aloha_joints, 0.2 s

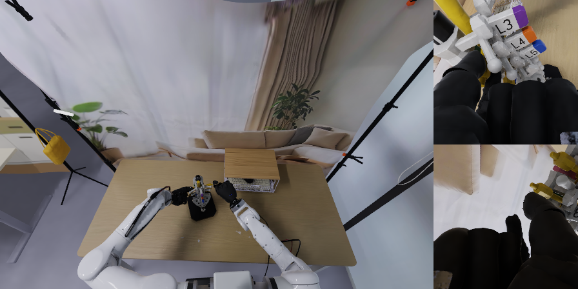R joints -76 -67 54 -104 -85 3 -10, 515 18 301, 53 66 -53, -60 -16 -79, 19, tips 4 -131 205, 12 -152 196, -20 -127 106, -7 -125 94, 13 -116 90. L joints 39 -27 -31 -102 -123 43 37, 516 165 267, 61 -79 2, 3 1 -100, 13, tips -10 142 203, 6 157 195, -19 130 105, -5 128 94, 12 123 87. Camera -52 61 1270, 67 -4 -74, -5 -100 1
[0.673, -0.464, -0.541, -1.784, -2.146, 0.745, 0.647, 0.14, -0.010, 0.142, 0.203, 0.006, 0.157, 0.195, -0.019, 0.130, 0.105, -0.005, 0.128, 0.094, 0.012, 0.123, 0.087, -1.323, -1.165, 0.935, -1.814, -1.477, 0.054, -0.176, 0.19, 0.004, -0.131, 0.205, 0.012, -0.152, 0.196, -0.020, -0.127, 0.106, -0.007, -0.125, 0.094, 0.013, -0.116, 0.090]

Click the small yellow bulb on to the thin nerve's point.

[0.679, -0.445, -0.538, -1.810, -2.155, 0.728, 0.665, 0.24, -0.012, 0.139, 0.204, 0.004, 0.161, 0.198, -0.019, 0.130, 0.105, -0.005, 0.128, 0.094, 0.012, 0.123, 0.087, -1.322, -1.161, 0.941, -1.813, -1.474, 0.053, -0.178, 0.23, 0.004, -0.131, 0.205, 0.012, -0.152, 0.195, -0.020, -0.127, 0.106, -0.007, -0.125, 0.094, 0.013, -0.116, 0.090]
